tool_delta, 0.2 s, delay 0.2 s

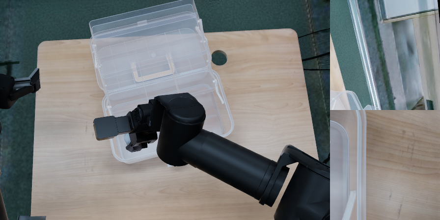R -94 913 165, -37 92 -10, -25 0 97, 39. L -337 734 303, 17 56 81, 98 1 -21, 107. Camera 965, 0 97 26, 100 0 0

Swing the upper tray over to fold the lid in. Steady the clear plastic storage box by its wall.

R502501500500501500511
